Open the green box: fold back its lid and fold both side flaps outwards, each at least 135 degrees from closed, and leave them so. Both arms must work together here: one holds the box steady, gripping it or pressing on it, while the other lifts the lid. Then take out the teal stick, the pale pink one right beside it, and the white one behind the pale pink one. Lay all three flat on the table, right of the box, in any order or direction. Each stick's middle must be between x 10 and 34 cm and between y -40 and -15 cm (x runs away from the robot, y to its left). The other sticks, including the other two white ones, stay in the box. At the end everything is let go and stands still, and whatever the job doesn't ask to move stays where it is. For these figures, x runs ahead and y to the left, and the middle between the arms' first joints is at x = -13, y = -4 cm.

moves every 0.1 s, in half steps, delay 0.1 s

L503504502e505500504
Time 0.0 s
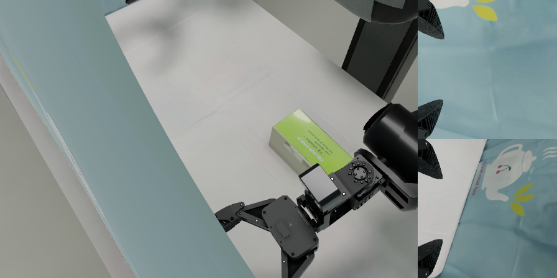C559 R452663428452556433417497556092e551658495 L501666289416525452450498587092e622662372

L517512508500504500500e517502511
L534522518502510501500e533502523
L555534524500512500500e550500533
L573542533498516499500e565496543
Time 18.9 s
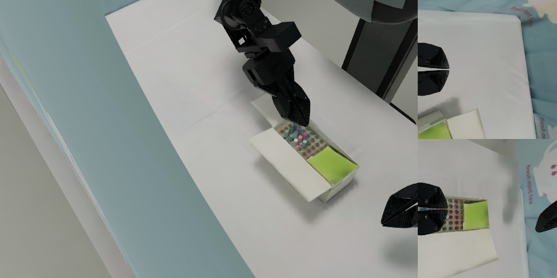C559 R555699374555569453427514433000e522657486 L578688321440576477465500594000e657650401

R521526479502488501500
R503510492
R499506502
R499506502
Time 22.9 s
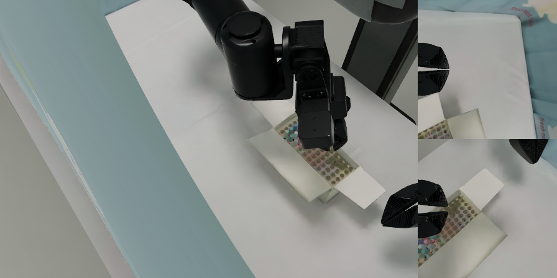C559 R559695365522598495403522511008e502637432 L578688321440576477465500594000e657650401

R460528552508504542505
R468538528497508533500e468466498
R489526517498504516500
R501506508
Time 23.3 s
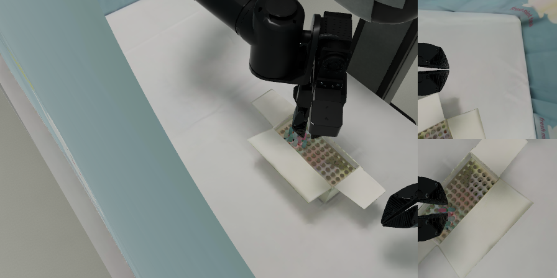C559 R553701373499600497401499516012e496630432 L578688321440576477465500594000e657650401

R503498500
R503498500
R503498500
R504498501
R504498501
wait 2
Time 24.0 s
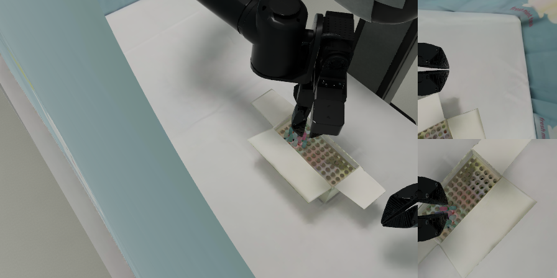C559 R553701373499600497401499516012e495629432 L578688321440576477465500594000e657650401

hold
R501506498
R501512496
R499518494e491476485
R499520494e487466480
R491518495
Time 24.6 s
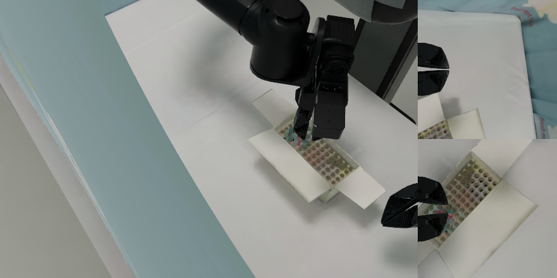C559 R554703372500600497401500516012e495628431 L578688321440576477465500594000e657650401

R492520497
R496522499e494480488
R499522502e493476487
R493512500500500503495
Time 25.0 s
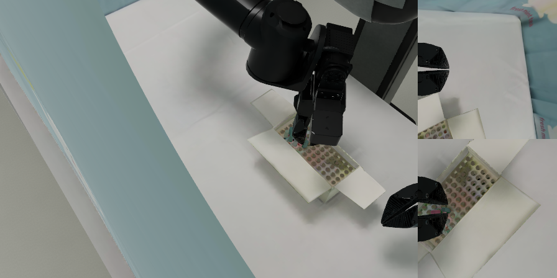C559 R553707372499600497401500516012e494624428 L578688321440576477465500594000e657650401

R496504499500500500495
R497500498500500500493
R496500499500500500495
R496500499500500500495
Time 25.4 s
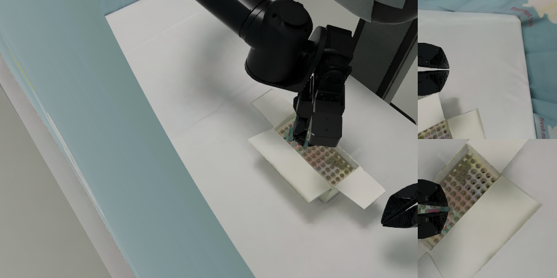C559 R554708372499600497401500516007e494623427 L578688321440576477465500594000e657650401

R497500498500500500495
R497500498500500500495
R498484499500500500504
R498466499
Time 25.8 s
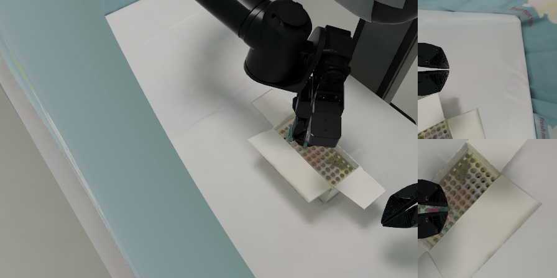C559 R553707372499600498401500516007e493621427 L578688321440576477465500594000e657650401

R499450494
R499444494e482450484
R499440494e481438483
R495440496
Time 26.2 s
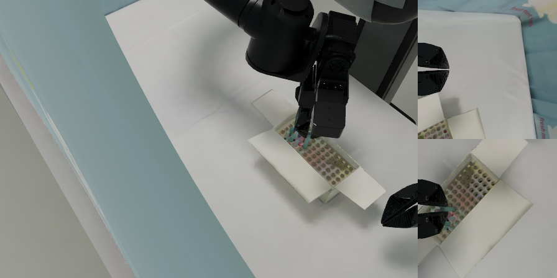C559 R553696371500600498401500516007e491615426 L578688321440576477465500594000e657650401

R498442499
R500442497e487442487
R500464497e491452488
R494488498
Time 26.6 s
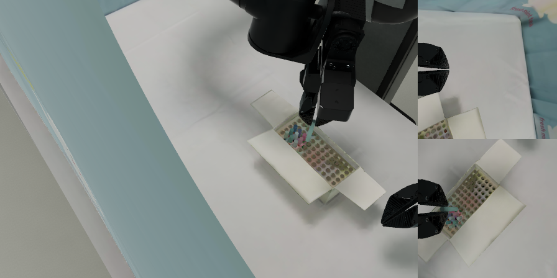C559 R553686371499600497401500516007e488607424 L578688321440576477465500594000e657650401

R502502504
R503502502
hold
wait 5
R475498506
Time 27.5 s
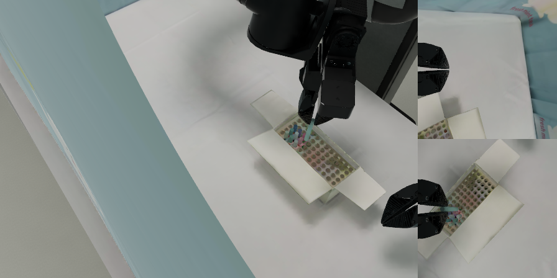C559 R553686371499600497401500516007e487605424 L578688321440576477465500594000e657650401

R449498511
R408496518496502502500
R388494525e446452567
R376492526e448448574
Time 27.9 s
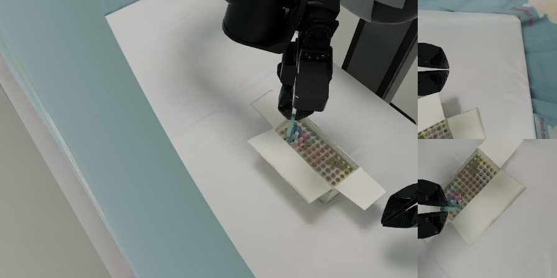C559 R538686375500600496401501515007e481601433 L578688321440576477465500594000e657650401

R372492525496502505500
R374496526496504502500
R375494528
R373492524496504502500
